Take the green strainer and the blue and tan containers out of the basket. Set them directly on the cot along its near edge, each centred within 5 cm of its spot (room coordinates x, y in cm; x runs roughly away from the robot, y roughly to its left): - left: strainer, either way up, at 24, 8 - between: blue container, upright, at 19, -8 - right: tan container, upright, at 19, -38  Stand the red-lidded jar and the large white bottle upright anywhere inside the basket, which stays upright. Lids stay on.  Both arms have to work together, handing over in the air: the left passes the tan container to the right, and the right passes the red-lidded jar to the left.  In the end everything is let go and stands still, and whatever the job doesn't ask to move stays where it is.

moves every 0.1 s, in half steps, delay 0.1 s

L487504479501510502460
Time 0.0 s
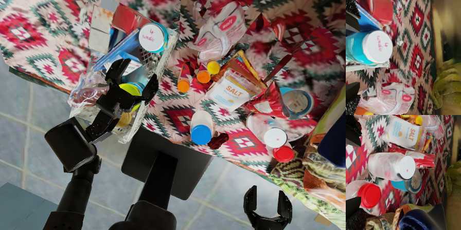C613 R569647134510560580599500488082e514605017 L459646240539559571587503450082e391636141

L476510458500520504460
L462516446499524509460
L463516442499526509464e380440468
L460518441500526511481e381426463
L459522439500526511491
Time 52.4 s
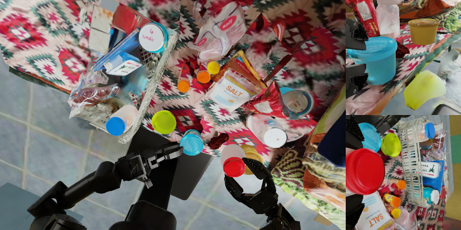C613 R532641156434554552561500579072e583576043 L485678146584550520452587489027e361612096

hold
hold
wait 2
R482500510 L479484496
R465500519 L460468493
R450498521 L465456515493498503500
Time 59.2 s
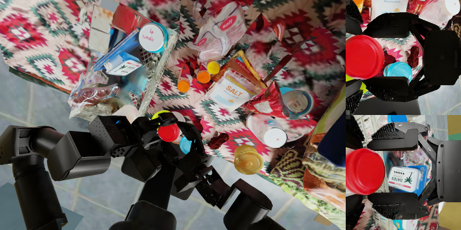C613 R475642186434554552561500579072e584564118 L479641183542585468439501421072e376602180

L499502498500500500460
R500500500500500500514
R500498500500500500512
R500498500500500500509
R503502501499500498506
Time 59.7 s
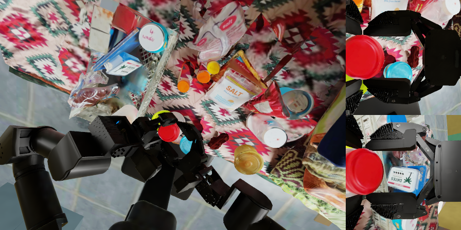C613 R475642186434554552561500579079e585564118 L478641183542585468439501421072e376602179

R519488488 L477498507500502500490
R535474475 L452498516500506500490
R548472469 L436498523500506500490
R556476468 L430498525498504501490
R563488474 L428498526498504501490
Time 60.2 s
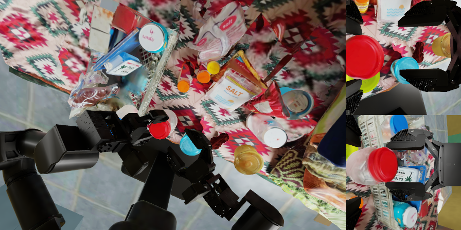C613 R483637181434554551561500579083e589561107 L469641186541585467436501423072e368597175

R568498480 L430500525500506500490
R570504481 L429500523500506500490
R571502483 L429498523499506503490
R571502483 L428498526501506502490
R571502483 L430498525500506500490
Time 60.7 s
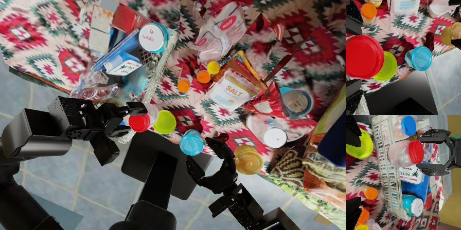C613 R500635176433554551560499580083e594562086 L451640191539585464431501428072e356586168

R572504485 L428500526498504501490
R573504487 L430498525498504501490
R571504488 L434510523500504500490
R567502489 L438524522500504500490
R551502492 L461548510
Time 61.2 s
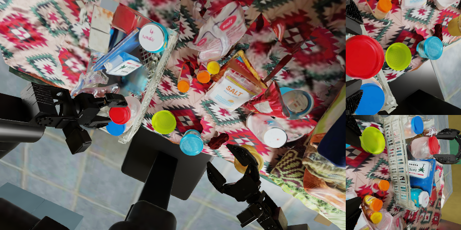C613 R517635171433554551560499580083e593567067 L434641197537585462427502432072e350574164

R537502495 L484566504
R519502499 L497572497
R509502501 L499572498
L499572498
L499568498
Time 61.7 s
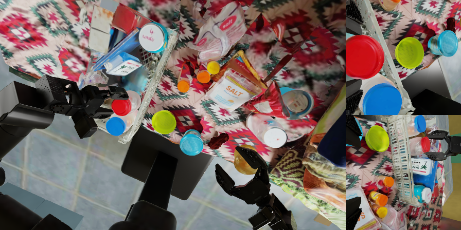C613 R523636170434554551561500579083e591569061 L431660199536585462426501432072e351581164

L499542498
L502534499
L501534502
L500536500
L500528500
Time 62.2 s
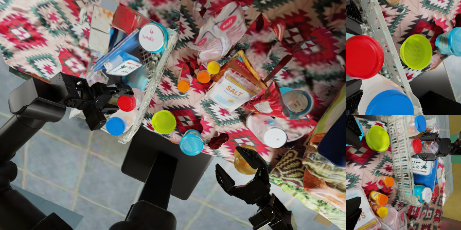C613 R523636170434555551561500579083e591569061 L431670198536585461426501432072e353588164

L500516500
L500514500
L501514502
L500514500
L500512500
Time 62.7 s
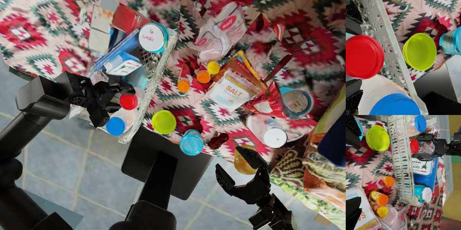C613 R523636170434555551561500579083e591569061 L431674198536585461427501432072e354591164

L500510500
L500510500
L501510502
L500508500
L500504500500502500514
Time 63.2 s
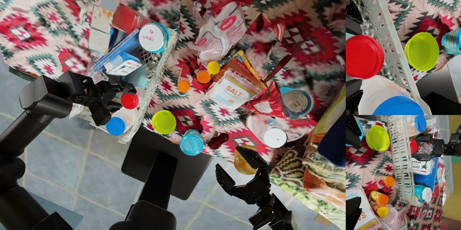C613 R523636170434555551561500579083e591569061 L431676198536585461427501432072e355592164

L498502501500502500511
L499502503500500500509
L499500503500500500506
hold
hold
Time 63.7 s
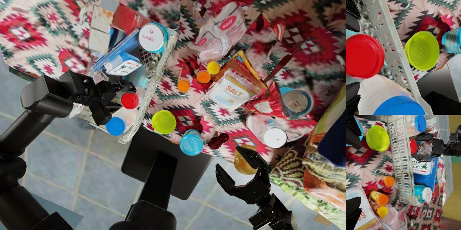C613 R523636170434555551561500579083e591569061 L431677198536585461426500433083e355592164

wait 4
L500470500
L500440500
L502404504
L502386504
L502378504
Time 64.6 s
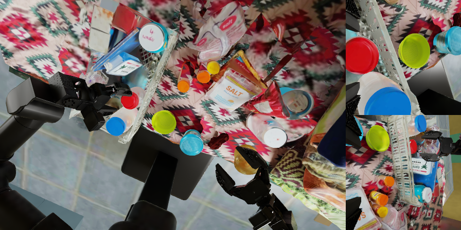C613 R523636170434555551561500579083e591569061 L430663198536584460426500433083e352585164

L501380502
L501430502
L502478504
hold
hold
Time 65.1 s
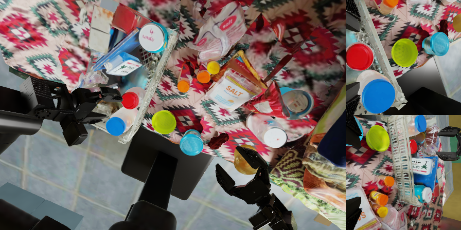C613 R523636170434555551561500579083e591569061 L430645199536585461426501433083e349573163

hold
hold
hold
hold
hold
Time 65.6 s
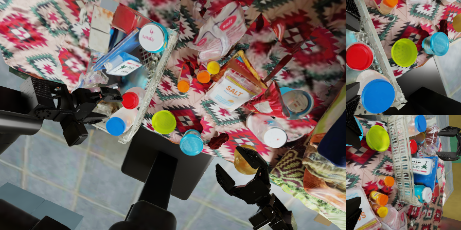C613 R523636170434555551561500579083e591569061 L430645199536585461426501433083e349573163

hold
hold
hold
hold
hold
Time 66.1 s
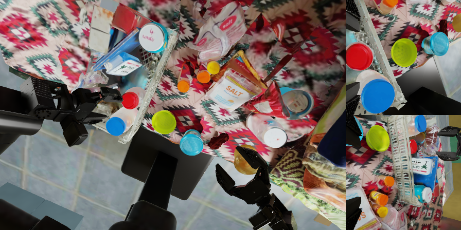C613 R523636170434555551561500579083e591569061 L431645199536585461426501433083e349573163

done
